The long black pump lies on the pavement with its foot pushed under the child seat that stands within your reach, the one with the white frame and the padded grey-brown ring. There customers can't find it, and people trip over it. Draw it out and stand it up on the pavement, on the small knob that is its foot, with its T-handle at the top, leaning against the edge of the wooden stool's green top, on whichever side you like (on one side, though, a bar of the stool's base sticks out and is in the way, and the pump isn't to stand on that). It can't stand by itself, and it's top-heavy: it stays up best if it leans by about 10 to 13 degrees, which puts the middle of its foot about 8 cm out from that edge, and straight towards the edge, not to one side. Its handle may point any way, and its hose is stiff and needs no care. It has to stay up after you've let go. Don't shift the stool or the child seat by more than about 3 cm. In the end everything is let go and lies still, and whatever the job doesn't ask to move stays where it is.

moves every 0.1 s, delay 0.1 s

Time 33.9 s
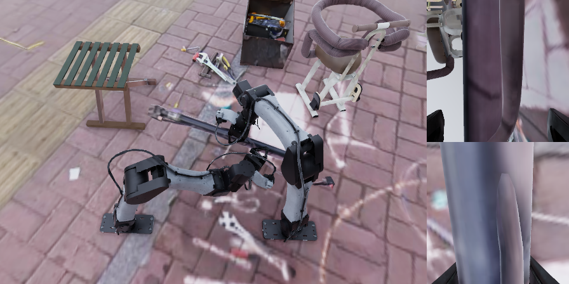C560 R516704372466594491524518595043 L547704359562529573478596481081

L502498514
L503500512
L503498514
L503495514
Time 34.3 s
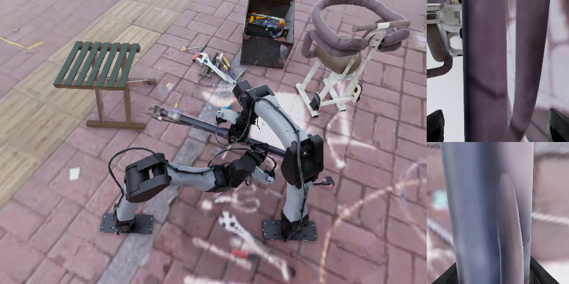C560 R516704372466594491524518595043 L547705362562530573477595480081

L503494514
L504494514
L503494512
L502494510500499501460
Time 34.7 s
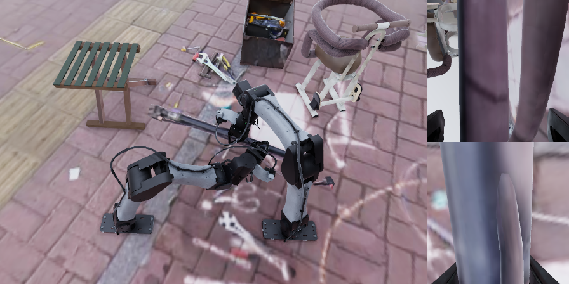C560 R516704372466594491524518595043 L548706365562530572476595480081

L501493507500499501460
L501493506500500500460
L500497506499500501460
L499499505499500502464
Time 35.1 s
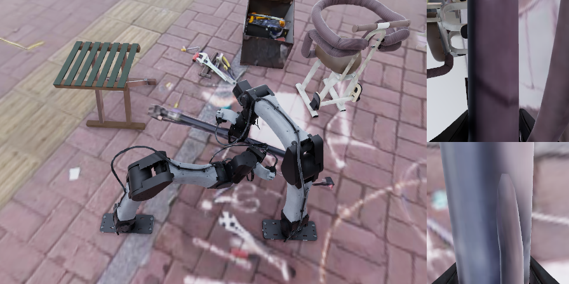C560 R516704372466594491524518595043 L549704365562529573477595481036

L499499505499499502464
L499499505499499502464
L499499505
L499499505
L499499505
L499499505
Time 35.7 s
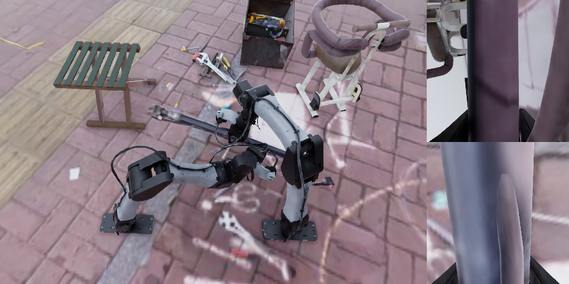C560 R516704372466593490524518595043 L549704365562530573476595481036

L499498505
L499498505
R500502501 L499498504
R500502501 L499498504
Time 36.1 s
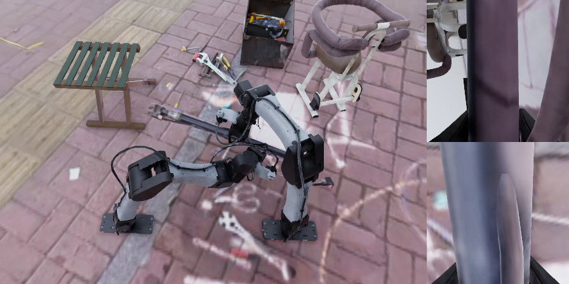C560 R517704372465593490524519595043 L549705365561531572475595480036

R500502501 L499498504
R500502501 L499498504
R500502501 L499498504
R500502501 L499498504
L499498504
L499498504
L499498503
L499498503
L499499502
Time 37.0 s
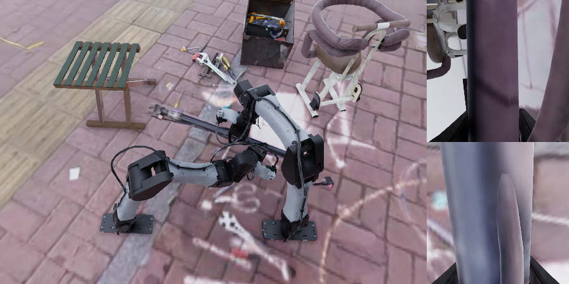C560 R517704372465593491524518595043 L549705366562532572475595480036

L499498501
hold
hold
hold
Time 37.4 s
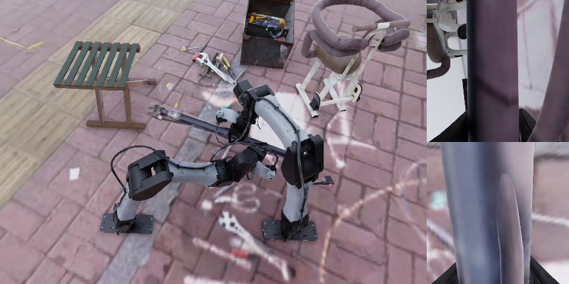C560 R517704373466594491523517596043 L549705366562532572475595479036

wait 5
L499499501501500499515
L499499500501500499515
L499499500501500499514
L502499497
R501500503 L504499492
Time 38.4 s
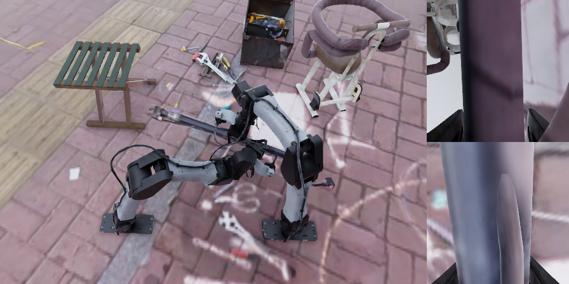C560 R516705371468594491525518595043 L548704369560532573475595479049

R501500503 L505499491
R500500503 L507500493
R499499502 L509501495
R499500502 L510501496
R499499502 L510503497
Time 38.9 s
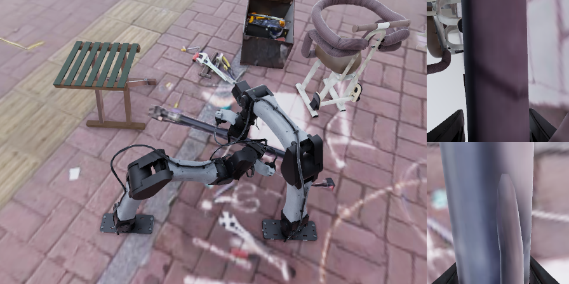C560 R516705371468594491525518595043 L548704369560531574476595480050

R499500502 L508504495
R499500502 L507504493
R499499502 L506504492499503500500
R499499502 L506504491499503500500
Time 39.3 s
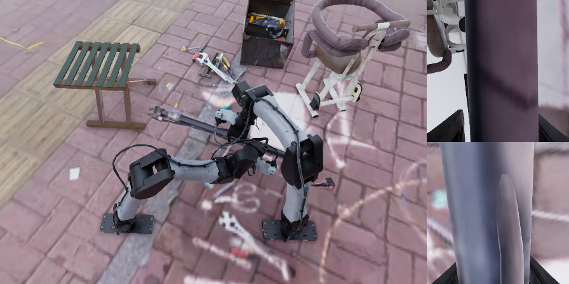C560 R516705371468594491525518595043 L549704370560531574476595480050

R499500502 L506504491499503500500
R499499502 L506505491499503499500
R499499502 L506505491499503499500
R499500502 L506505491499503499500
